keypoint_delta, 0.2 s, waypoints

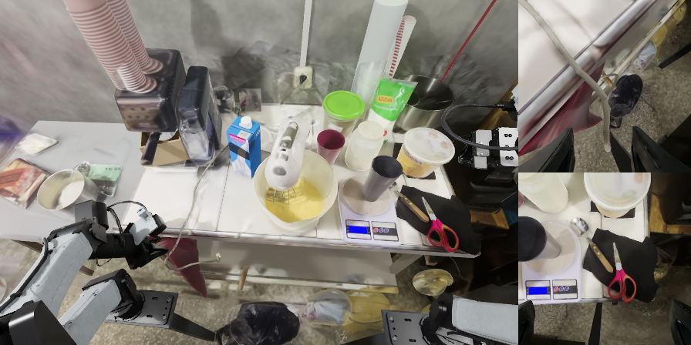R 434 418 321, 5 89 46, 99 1 -11, 98. L -308 687 262, 49 81 31, 61 -7 -79, 42. Camera 732, -4 81 59, 100 5 0

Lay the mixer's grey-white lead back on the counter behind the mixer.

L501499499494502507499501499
